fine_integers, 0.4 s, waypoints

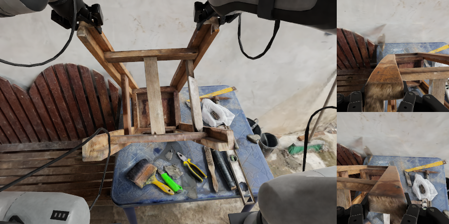R 500 -150 635, 54 14 -83, 10 -99 -10, 56. L 504 222 634, 52 -15 -84, -10 -99 12, 54. Camera -138 22 922, 68 -5 -73, -8 -100 -1
49959,-14998,63531,-28884,-1026,-8640,5559,50384,22159,63440,28855,-908,8188,5397

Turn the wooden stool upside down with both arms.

50559,-14863,67333,-28616,-888,-9225,1803,51280,22223,67313,28659,-622,8816,1414
